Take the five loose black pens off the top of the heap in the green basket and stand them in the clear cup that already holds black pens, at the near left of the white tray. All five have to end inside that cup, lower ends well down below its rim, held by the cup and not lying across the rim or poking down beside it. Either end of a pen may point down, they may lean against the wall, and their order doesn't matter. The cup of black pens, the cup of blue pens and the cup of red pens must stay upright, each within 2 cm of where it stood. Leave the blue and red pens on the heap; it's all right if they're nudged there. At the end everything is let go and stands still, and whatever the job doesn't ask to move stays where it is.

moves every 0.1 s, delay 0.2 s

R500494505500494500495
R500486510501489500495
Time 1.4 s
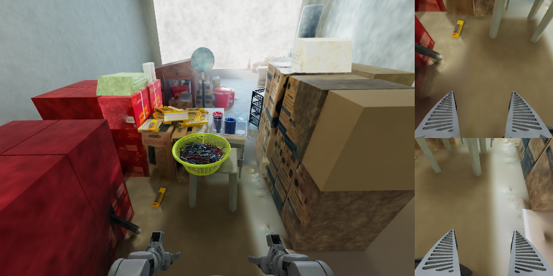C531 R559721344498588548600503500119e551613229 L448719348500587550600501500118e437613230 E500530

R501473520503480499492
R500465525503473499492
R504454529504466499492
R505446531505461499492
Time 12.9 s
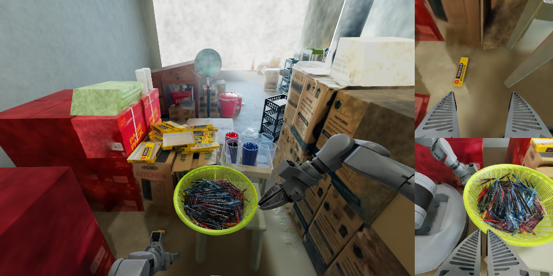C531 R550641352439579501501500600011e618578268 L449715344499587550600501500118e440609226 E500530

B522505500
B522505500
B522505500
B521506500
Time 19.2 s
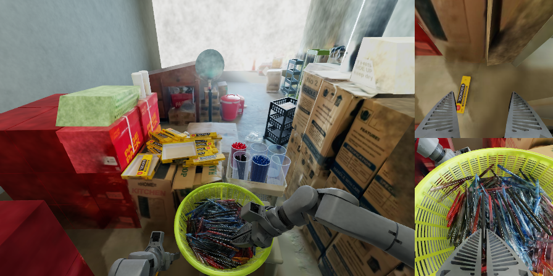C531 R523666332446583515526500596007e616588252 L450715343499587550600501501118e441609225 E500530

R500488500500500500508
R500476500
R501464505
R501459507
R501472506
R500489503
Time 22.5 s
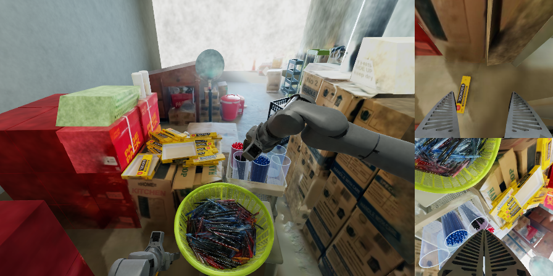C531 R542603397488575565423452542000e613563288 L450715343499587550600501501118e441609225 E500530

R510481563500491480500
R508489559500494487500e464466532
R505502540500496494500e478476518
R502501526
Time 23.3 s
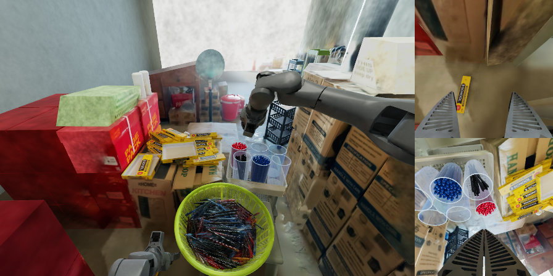C531 R548598429505576565406483528000e594546309 L450715343499587550600501501118e441609225 E500530

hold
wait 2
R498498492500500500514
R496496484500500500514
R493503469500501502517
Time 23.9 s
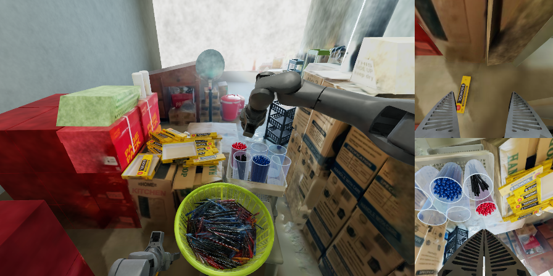C531 R548598429505576565405484527002e595547308 L450715343499587550600501501118e441609225 E500530

R490510457500502504510
R489521447501507512506e538514472
R489525444502511520500e543518463
R493523451502514526500
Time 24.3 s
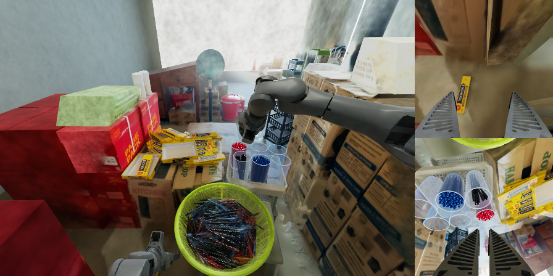C531 R544600416504575566406480528020e602550303 L450715343499587550600501501118e441609225 E500530

R495522459500515528500
R496523463497515528500
R497523464495514528500
R497522465492514528500
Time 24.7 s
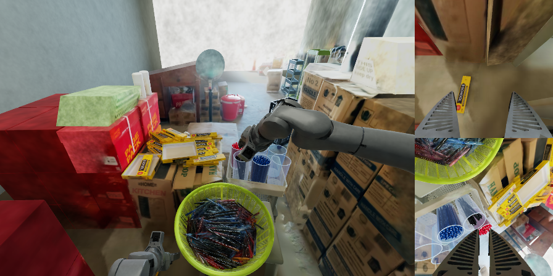C531 R539607399489572568425449542020e616558289 L450715343499587550600501501118e441609225 E500530

R499523465490515527500
R498523466489515525500
R498524466487514525500
R498524467485514523500
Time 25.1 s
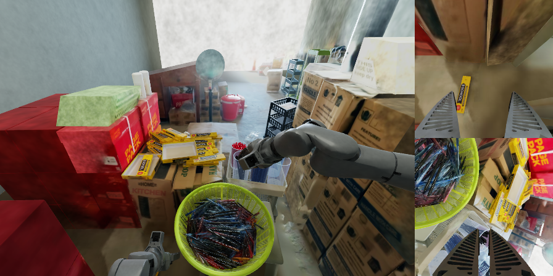C531 R535613386473571565458431559020e623562276 L450715343499587550600501501118e441609225 E500530

R500525467483514522500
R497524467481514520500
R498525467480514519500
R497524468479514517500
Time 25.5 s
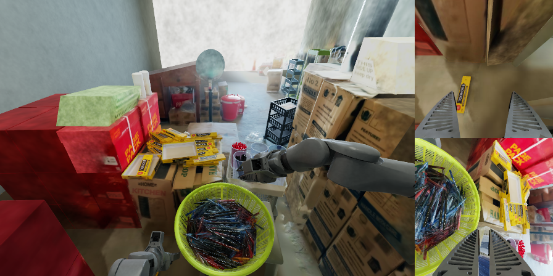C531 R532621373459573556494437578020e627564267 L450715343499587550600501501118e441609225 E500530

R499526468477515515500
R498526468476516513495e493517496
R496526467476516511495e490522498
R492538455475515509492
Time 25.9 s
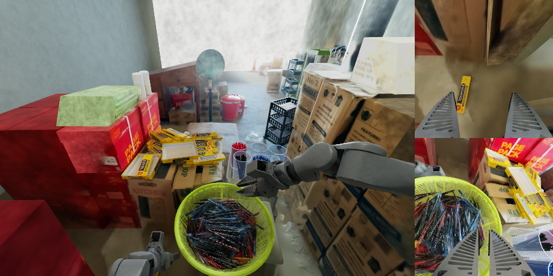C531 R530628361451576542523464591020e627566264 L450715343499587550600501501118e441609225 E500530

R490542450476514507500
R490546449485509504500
R490549450493504501500
R489543456496500501500
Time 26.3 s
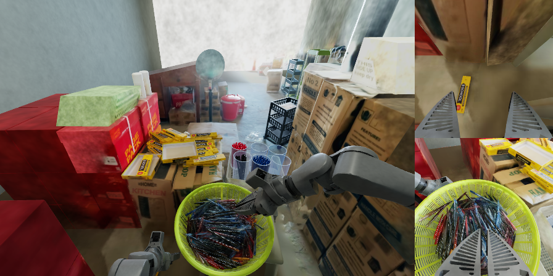C531 R527642346449581529544495590011e624574262 L450715343499587550600501501118e441609225 E500530

R492535467
R496525481e498510482
R498519486e497509487
R498510492
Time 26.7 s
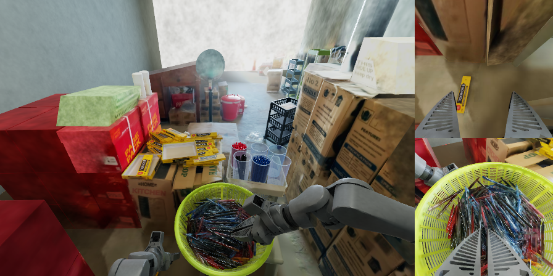C531 R524657333449581527545499589011e623578253 L450715343499587550600501501118e441609225 E500530

R499504496
hold
hold
hold
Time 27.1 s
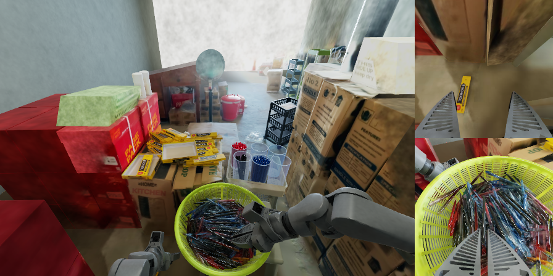C531 R524660331448582526545500589011e623580250 L450715343499587550600501501118e441609225 E500530

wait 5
R499505501
R499510502
R499510500
R499507500
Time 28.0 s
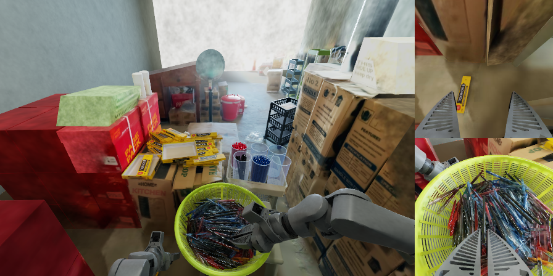C531 R523661330448582526545500589011e622581250 L450715343499587550600501501118e441609225 E500530

R500505500
R500504500
R500504500
R500504499
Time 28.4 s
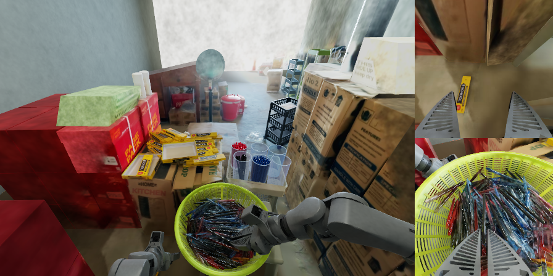C531 R523664331448581526545500589011e622582249 L450715343499587550600501501118e441609225 E500530

R500504499
R500504499
R500504499
R500503499
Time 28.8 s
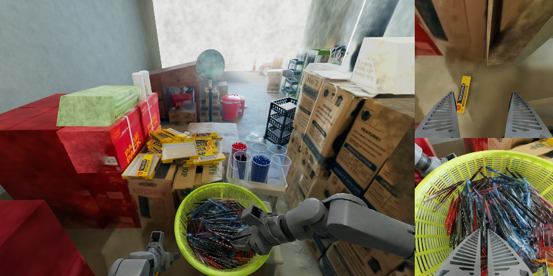C531 R523665331448581526545500589011e621582249 L450715343499587550600501501118e441609225 E500530

R500502499500501500495
R500502499500501500495
R500501498500500500495
R501501498500500500495
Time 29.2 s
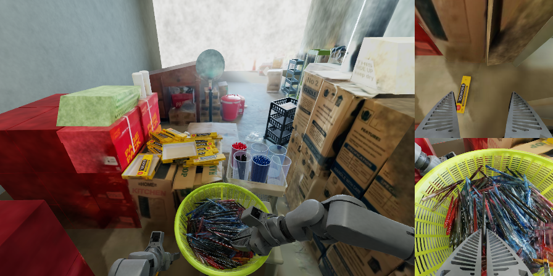C531 R523666331448581527546500589006e621582249 L450715343499587550600501501118e441609225 E500530

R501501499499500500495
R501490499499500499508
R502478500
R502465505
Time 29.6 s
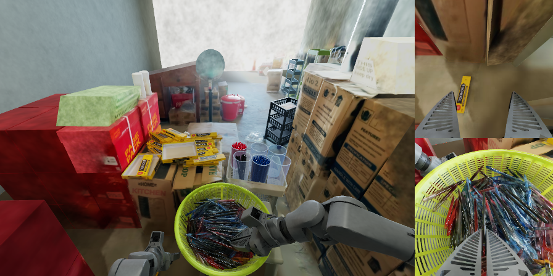C531 R523665330448581526546500589006e621582249 L450715343499587550600501501118e441609225 E500530

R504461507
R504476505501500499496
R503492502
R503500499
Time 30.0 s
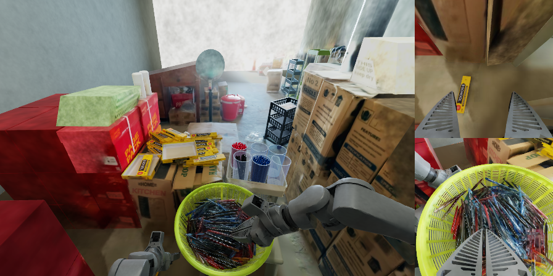C531 R523653332448581526546500589002e622580252 L450715343499587550600501501118e441609225 E500530

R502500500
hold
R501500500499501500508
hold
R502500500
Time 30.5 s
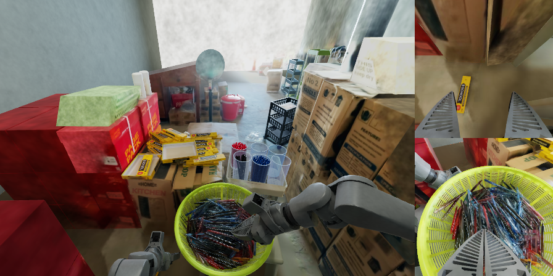C531 R523652332448581527545500589000e623579253 L450715343499587550600501501118e441609225 E500530

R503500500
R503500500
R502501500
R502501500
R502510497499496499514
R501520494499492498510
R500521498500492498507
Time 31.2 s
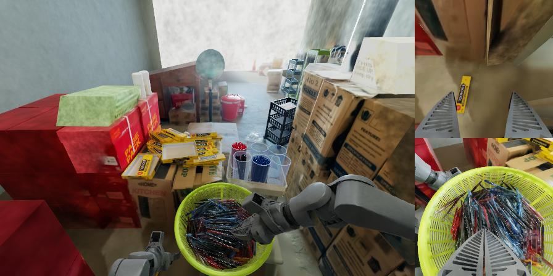C531 R523653331448582526545500589002e623579253 L450715343499587550600501501118e441609225 E500530

R500517503500494499500
R500509504
R500501504
hold
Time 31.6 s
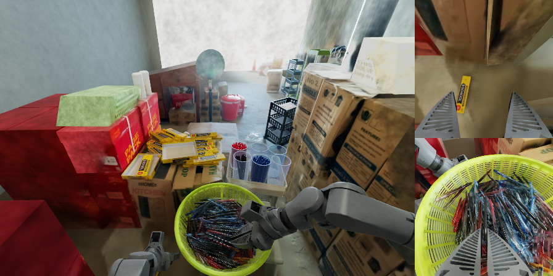C531 R523661330448583520536501593010e622579254 L450715343499587550600501501118e441609225 E500530

hold
hold
R499506500
R497511500500501500500
R497510501
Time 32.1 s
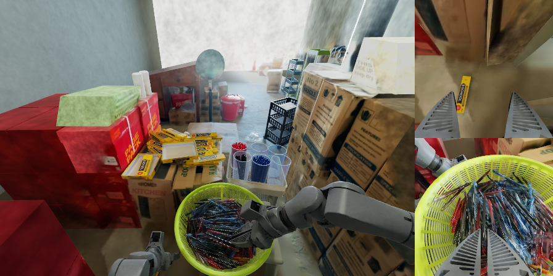C531 R523661330448583520536500593010e622580254 L450715343499587550600501501118e441609225 E500530

R499507500
R500505500
R500505499
R500505499
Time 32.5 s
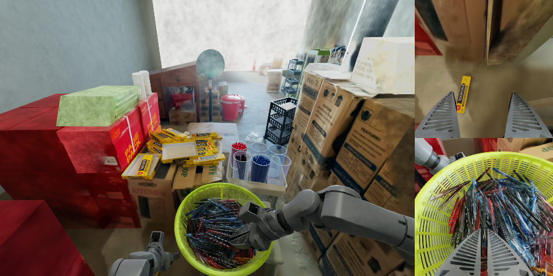C531 R522664331447583520536500593010e621581254 L450715343499587550600501501118e441609225 E500530

R501505499
R501505500
R501505500
R500504499
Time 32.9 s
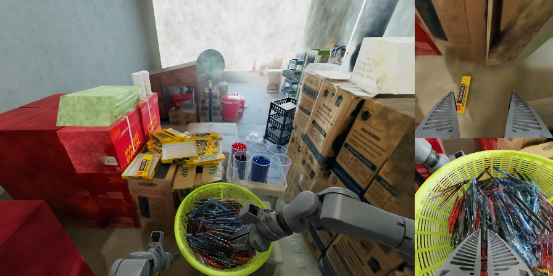C531 R522665331447583520536500593010e621581254 L450715343499587550600501501118e441609225 E500530

R500503499
R501502499
R501502499
R501502499
R501502499
R501502499
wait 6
R501502500500501500495
R501502500500501500495
R501500498500500499495
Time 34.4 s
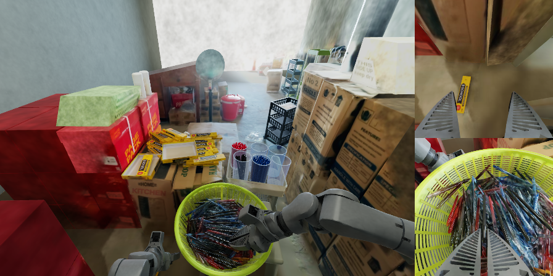C531 R522666331447583521537500593008e621582254 L450715343499587550600501501118e441609225 E500530

R501499499500500500495
R501499499500500500495
R501499499500500500508
hold
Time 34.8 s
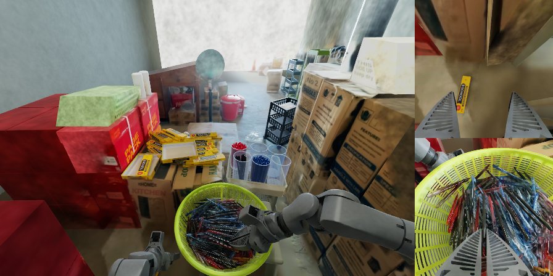C531 R522666331448583521537500593006e621582253 L450715343499587550600501501118e441609225 E500530

hold
hold
R500488500
R500476501
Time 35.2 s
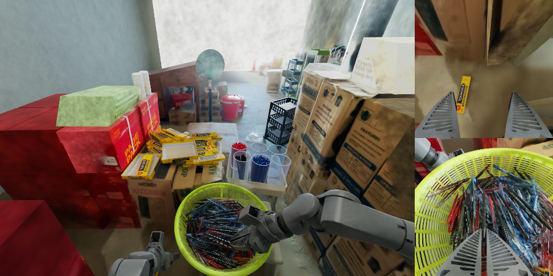C531 R522666330448583521536499593006e621581253 L450715343499587550600501501118e441609225 E500530

R501466504
R502460507
R502474506
R502491503
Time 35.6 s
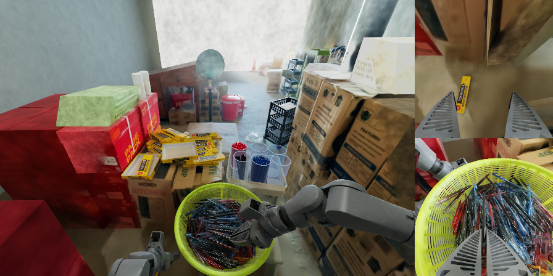C531 R522656331447583521537500593006e622579255 L450715343499587550600501501118e441609225 E500530

hold
hold
R499498500
R499498500
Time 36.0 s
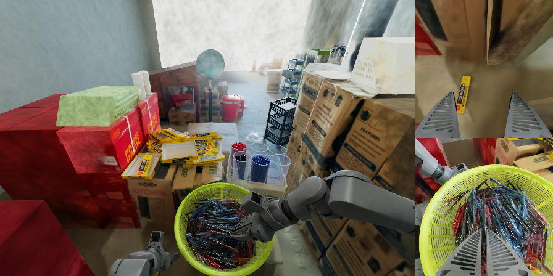C531 R523652332448583521537500593006e623578257 L450715343499587550600501501118e441609225 E500530

hold
R500498501
R500498501
hold
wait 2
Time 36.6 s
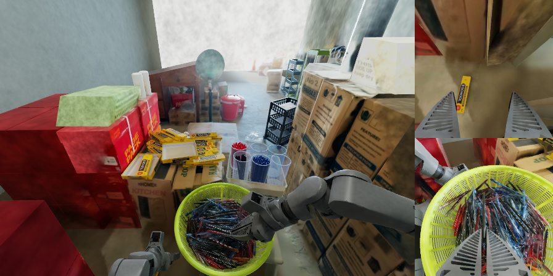C531 R522652332448583521537500593006e623577257 L450715343499587550600501501118e441609225 E500530

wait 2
R502489510
R505478519
R509463535503499500500
R511454544505498499500
R513449552515493497500
R514450554523488495500
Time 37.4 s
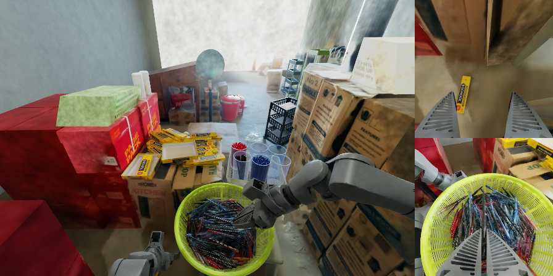C531 R524642339447582520535499594006e623574262 L450715343499587550600501501118e441609225 E500530

R511458544526484492500
R510465538526484490500
R508469533524485487500
R508471533524485485500e501496503
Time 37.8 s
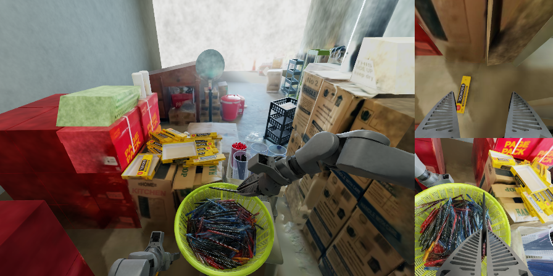C531 R530624359450578536518468593006e626566266 L450715343499587550600501501118e441609225 E500530

R506471534522485483500e497500508
R505475532520486481500
R504474533519486479500
R505472535518486478500
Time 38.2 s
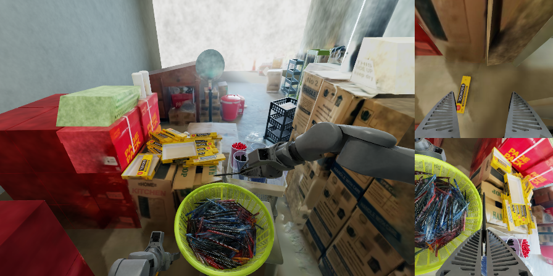C531 R535613372459575552489440579006e627563268 L450715343499587550600501501118e441609225 E500530

R506473537515487476500
R506474538513487475500
R505474540511486474500
R506476540509486473500
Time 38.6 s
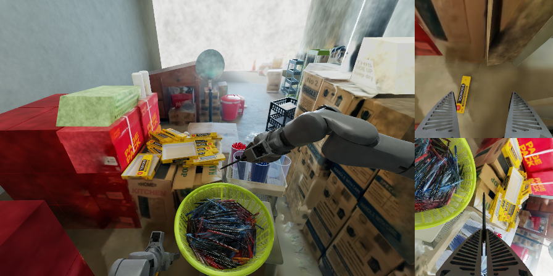C531 R539604386473574562455433560006e623561277 L450715343499587550600501501118e441609225 E500530

R507478541507486472500
R507480542504486471500
R509483548501486472500e469466543
R509483554500486473500e464459543
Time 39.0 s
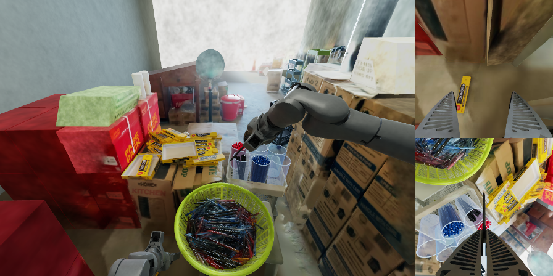C531 R543597401490574566423452542006e614556291 L450715343499587550600501501118e441609225 E500530

R510487556500489480500
R507497552500492486500
R504518534499496492500
R499529518499498496500
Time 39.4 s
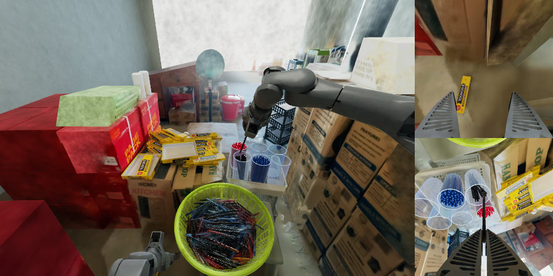C531 R548594421503576565407479529006e602545305 L450715343499587550600501501118e441609225 E500530

R497542506e494509501
R496552499e498515497
R496550500
R496553499
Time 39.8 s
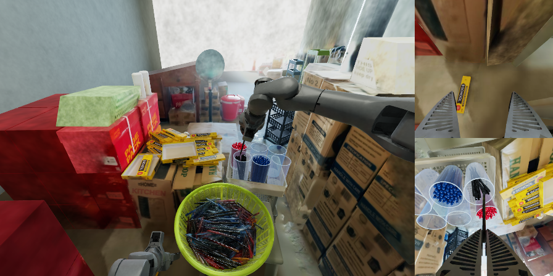C531 R548605428505576564405484527006e595546308 L450715343499587550600501501118e441609225 E500530

R496555497
R495553496
R496545496
R497538497
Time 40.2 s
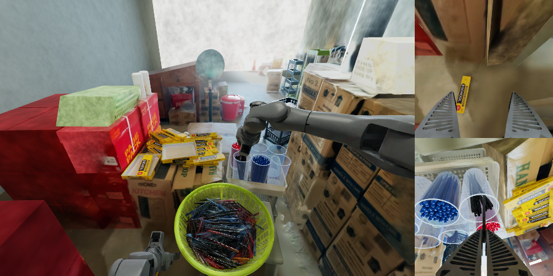C531 R546623428505576565405484527006e593553307 L450715343499587550600501501118e441609225 E500530

R498528498
R499522498
R500513498
R501508498
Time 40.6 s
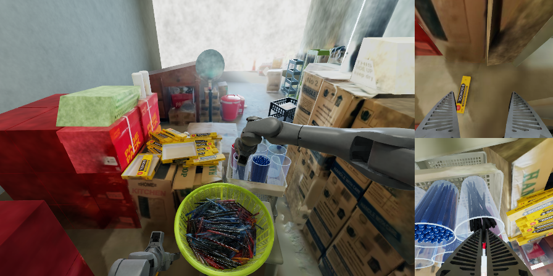C531 R545635428505576564405484527006e591559306 L450715343499587550600501501118e441609225 E500530

R501505499
R501505499
R501504499
R501504499
R501505499
R501505499
R501504499
R501504499
R501504499
R501505499
R501505499
R500503499
R500503499
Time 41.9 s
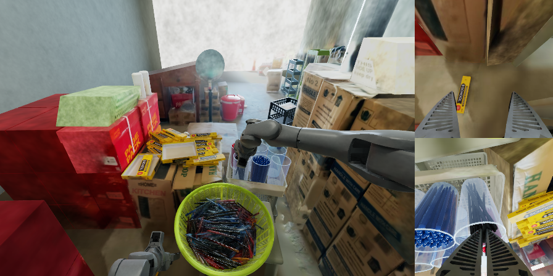C531 R545637428506576564405484527007e590559306 L450715343499587550600501501118e441609225 E500530

R500503499
R501503500
R501503500
R500502499
R500502499
R500502499
R500502499
R501502499
R501502499
R500502499
R501502500
R501502500
R501502499500500499514
R501502499500500499508
R501502499
R500502499
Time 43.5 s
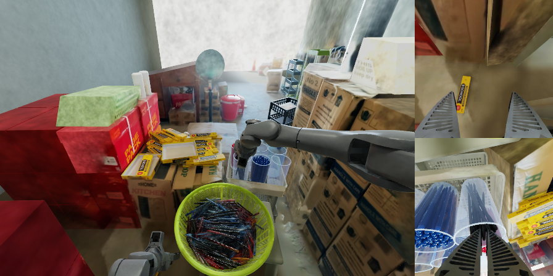C531 R545637428506576564405484527013e590560306 L450715343499587550600501501118e441609225 E500530

R500503499
R500502500
R499491494
R499481489
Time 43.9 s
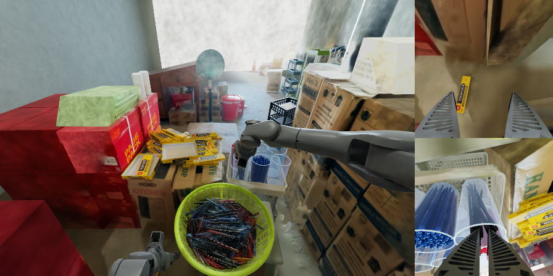C531 R545637428506576564405485527015e591559305 L450715343499587550600501501118e441609225 E500530

R497467477501501504507
R495457468502502508507
R496465460502506517505
R496475457502510525500
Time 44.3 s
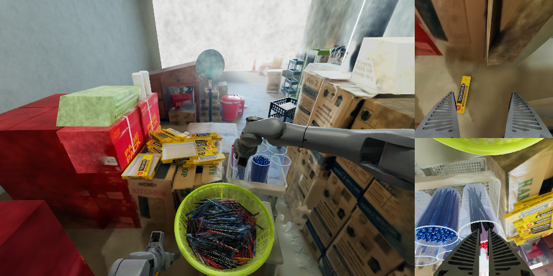C531 R543629420504576565405483527018e597558303 L450715343499587550600501501118e441609225 E500530

R499491458499511529500
R499499462497510529500
R501504466494511528500
R500506466491510528500
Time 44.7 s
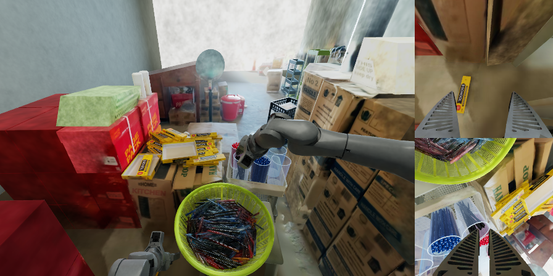C531 R538619404485574566420452536020e613559290 L450715343499587550600501501118e441609225 E500530

R499508468488510526500
R500510468485510525500
R498511469483510523500
R499512470482510521500
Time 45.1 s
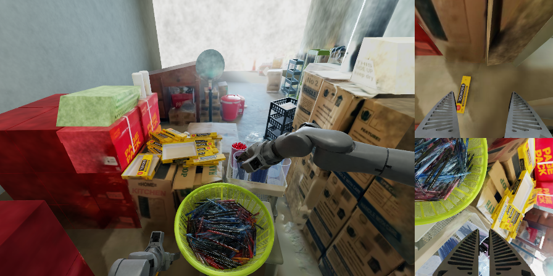C531 R536621391465573559450432554020e623560277 L450715343499587550600501501118e441609225 E500530

R496513471479510519500
R497513472478510518500
R496513473476510515500
R497515473475510512500e494510503
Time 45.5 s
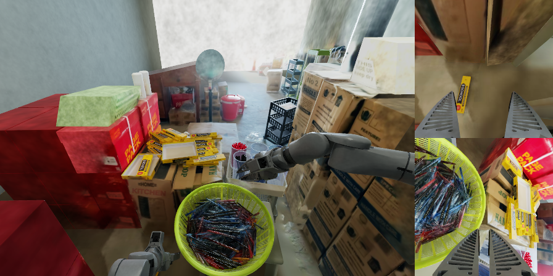C531 R534626378451575544479441578020e626560272 L450715343499587550600501501118e441609225 E500530

R495515475474512509495e490513508
R494522470472512507495
R492528465474512503492
R492531463476513501500
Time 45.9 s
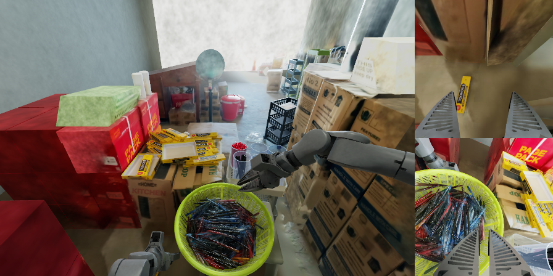C531 R532633366444579523500472596017e624563273 L450715343499587550600501501118e441609225 E500530

R490539458484508500500
R490546456492503500500
R492543463496501500500
R496536472
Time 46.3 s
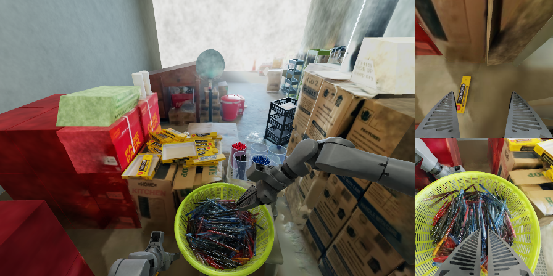C531 R529647352445583510513497599010e621567274 L450715343499587550600501501118e441609225 E500530

R496524484
R497517489
R499508496
R499503499e499505496
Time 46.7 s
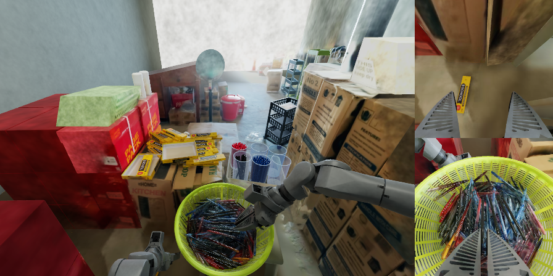C531 R527659342445583507514501599010e622571269 L450715343499587550600501501118e441609225 E500530

Re499504497
hold
R501499502
R501499503
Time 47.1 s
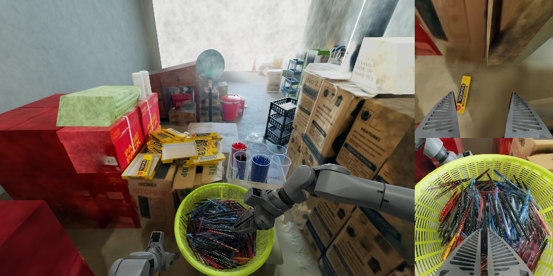C531 R527661341445583507514501599010e622573268 L450715343499587550600501501118e441609225 E500530

R501499503
R500499503
R500498502
R500498502
R501499502
R501499502
R500499502
R501501503
R501503503
R501505503
R499505502
R499503501
